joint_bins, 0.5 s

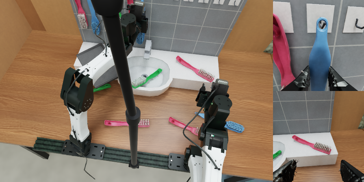R joints -5 28 34 -22 0 0, 254 -278 286, 96 -10 -25, -11 -99 -1, 57. L joints -24 107 93 13 -13 -1, 551 47 387, 98 -19 -2, -19 -98 1, 28. Camera -210 -34 981, 51 7 -86, 13 -99 0

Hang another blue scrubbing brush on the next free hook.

128 128 128 128 128 128 149 128 131 131 129 128 130 61
